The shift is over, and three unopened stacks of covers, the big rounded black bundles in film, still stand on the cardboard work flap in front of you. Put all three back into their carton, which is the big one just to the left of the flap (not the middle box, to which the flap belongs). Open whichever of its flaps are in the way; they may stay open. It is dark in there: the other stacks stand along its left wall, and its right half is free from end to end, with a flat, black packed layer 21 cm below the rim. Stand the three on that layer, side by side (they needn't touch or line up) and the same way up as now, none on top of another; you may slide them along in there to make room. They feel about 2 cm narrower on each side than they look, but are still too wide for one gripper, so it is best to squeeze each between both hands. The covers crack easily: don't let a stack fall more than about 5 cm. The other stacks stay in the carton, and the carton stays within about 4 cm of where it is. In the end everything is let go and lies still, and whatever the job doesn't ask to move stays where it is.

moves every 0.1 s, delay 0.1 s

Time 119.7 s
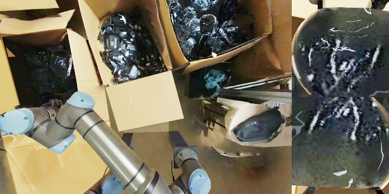C597 R387660209476596486486511598064 L360659204540591494521485404061

R486506499 L493508501
R482508500 L489510501
R483508500 L490510502
R482508499 L489510501
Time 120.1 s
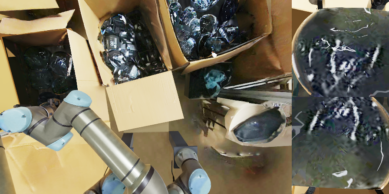C597 R383662210476596486486511598064 L356662205540591494521485404061

R483508500 L490511502
R482508500 L489511502
R483508500 L490511502
R484510499 L491512501
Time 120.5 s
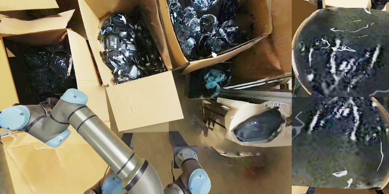C597 R378666210476596486486511598064 L351665205540591494521485404061

R488512498 L494514500
R488514499 L495516501
R489514499 L496516501
R489514499 L495516501
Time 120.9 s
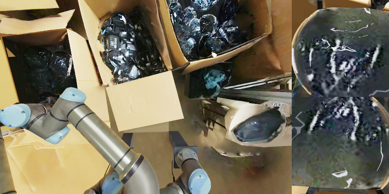C597 R375671211476596486486511598064 L348670206540591494521485404061

R489513499 L496515501
R488513499 L495516501
R489513499 L495516501
R491508498 L498511500
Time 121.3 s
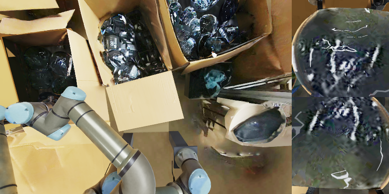C597 R372676211476596486486511598064 L345675206540591494521485404061

R493508498 L500511500
R494510498 L501513500
R494515498 L501518500
R495516497 L502518499
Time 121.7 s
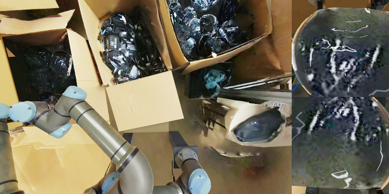C597 R371680211476596486486511598064 L344679206540591494521485404061

R495516497 L502518499
R495516497 L502518499
R495516497 L501518500
R495516497 L502518499
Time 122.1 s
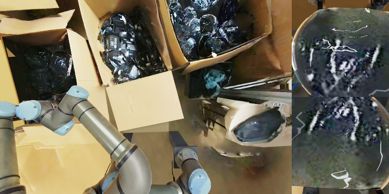C597 R370686211476596486486511598064 L344685206540591494521485404061

R496510497 L502513499
R496510497 L503513499
R496511497 L503514500
R496516497 L503518500
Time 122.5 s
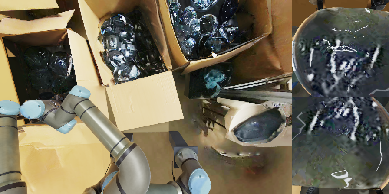C597 R370691211476596486486511598064 L343690206540591494521485404061

R497516497 L503519499
R497516497 L503519499
R497516497 L503518499
R496516497 L503518500
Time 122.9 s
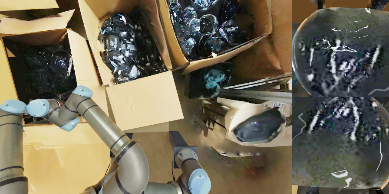C597 R370696211476596486486511598064 L343696206540591494521485404061

R497517497 L503518499
R497511497 L503513500
R497511497 L503513499
R497512497 L503514500
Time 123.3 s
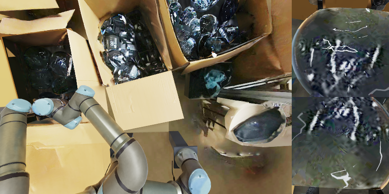C597 R370702211476596486486511598064 L343701206540591494521485404061

R496516497 L503518500
R497516497 L503518500
R497516497 L503518499
R497514497 L503517500
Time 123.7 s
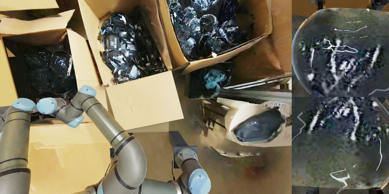C597 R370707211476596486486511598064 L343707206540591494521485404061

R497514497 L503516499
R497512497 L503514500
R497511497 L503513500
R496507497 L503510500
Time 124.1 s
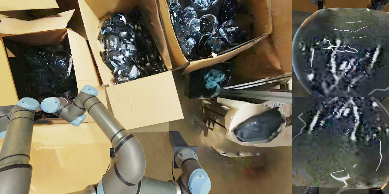C597 R370712211476596486486511598064 L343712206540591494521484404061

R496507498 L503509500
R496506498 L503508500
R497507497 L503510500
R497506497 L503509500
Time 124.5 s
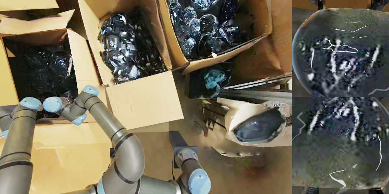C597 R370715211476596486486511598064 L343714206540591494521485404061

R497506497 L503508500
R496505497 L503507500
R496504498 L503507500
R496504498 L503507500
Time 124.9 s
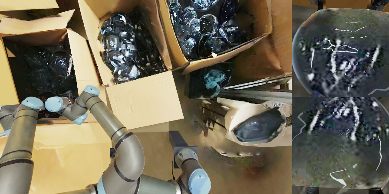C597 R370718211476596486486511598064 L343717206540591494521484404061

R497503497 L503506500
R497503497 L503505500
R497502497 L503505500
R496502498 L503505500
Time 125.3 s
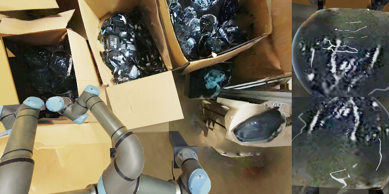C597 R370719211476596486486511598064 L343718206540591494521484404061

R496502498 L503505500
R496502498 L503504500
R497502497 L503504500
R497502497 L503504500
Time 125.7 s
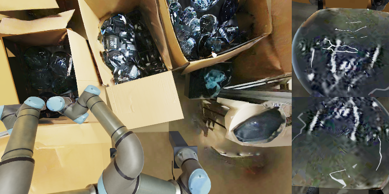C597 R370720211476596486486511598064 L343719206540591494521484404061

R497502497 L503505500
R496502498 L503505500
R496502498 L503505500
R496502498 L503504500
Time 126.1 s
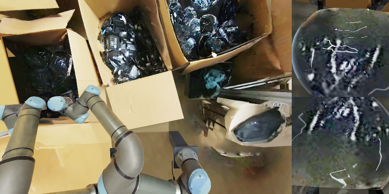C597 R370721211476596486486511598064 L343721206540591494521484404061

R497501497 L503504500
R497501497 L503503500
R497500497 L503503500
R497499497 L503502500
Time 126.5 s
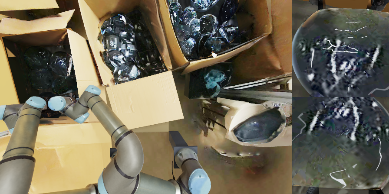C597 R370722211476596486486511598064 L343721206540591494521484404061

R497499497 L503502500
R497499497 L503502500
R497499497 L503502500
R497499497 L503502500
R497499497 L503502500
R497499497 L503502500
R497499497 L503502500
R497499497 L503501500
R497499497 L503501500
R497499497 L503501500
R497499497 L503501500
R501495498 L499497499
R505491499 L495493498
R509488500 L491491498
R506485502 L492487499
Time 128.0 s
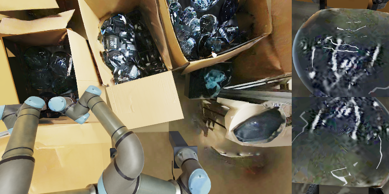C597 R371721211475596486486511598064 L343720206541591494521484404061

R503484501 L495484499
R501482501 L498482499
R501483500 L498483499
R501483500 L498483500
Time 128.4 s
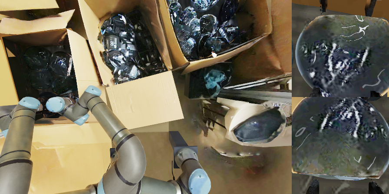C597 R372715211475596486486511598064 L341715205541591494521484404061

R501483501 L497482499
R501482501 L497482500
R501487501 L497487499
R501487500 L498488500
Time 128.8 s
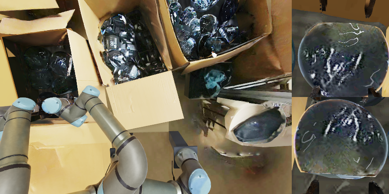C597 R373709211475596486486511598064 L341709205541591494521484404061

R501487500 L498486500
R501483501 L498482500
R501483501 L498482500
R502482501 L497482499
